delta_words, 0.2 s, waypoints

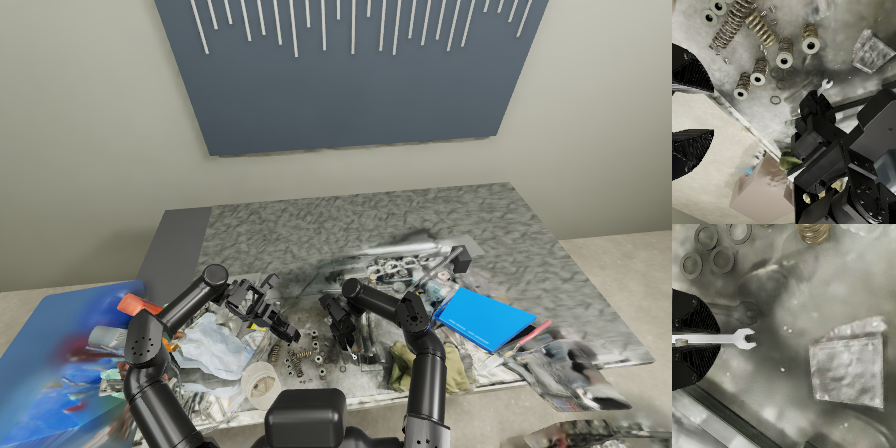R 23 1198 513, 13 99 -8, 84 -7 54, 10. L -162 1002 455, 64 73 -25, 68 -68 -27, 32. Camera 1214, -1 71 70, 100 2 0

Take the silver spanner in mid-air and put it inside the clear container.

R up 7 near 2 tipaway 0 close 10 L right 0 tipaway 0 open 1
